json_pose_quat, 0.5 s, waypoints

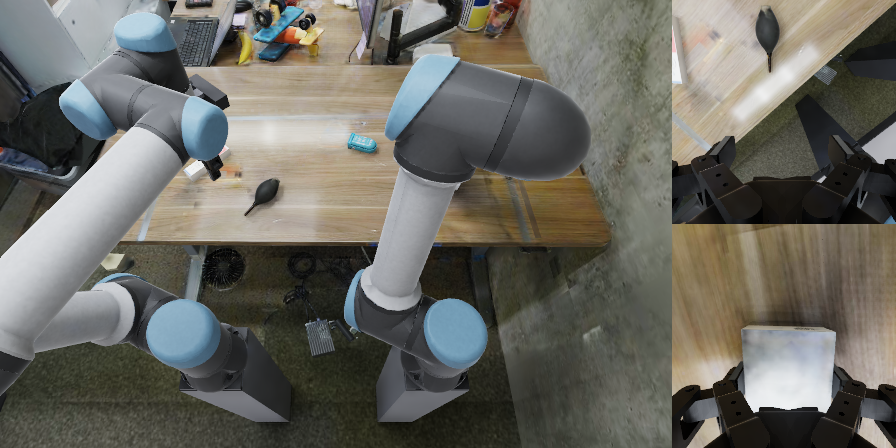R 503 -340 22, 0 0 -100, -99 16 0, 67. L 325 247 296, -3 1 -100, -67 -74 1, 85. Camera -198 -48 918, 52 2 -86, 0 -100 -2
{"right": {"position": [0.503, -0.340, 0.022], "rotation": [0.001, 0.648, -0.762, 0.000], "gripper": 0.067}, "left": {"position": [0.325, 0.247, 0.296], "rotation": [0.000, -0.932, 0.361, 0.016], "gripper": 0.085}}

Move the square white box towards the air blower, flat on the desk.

{"right": {"position": [0.504, -0.323, 0.058], "rotation": [0.000, 0.623, -0.783, -0.001], "gripper": 0.056}, "left": {"position": [0.325, 0.247, 0.295]}}
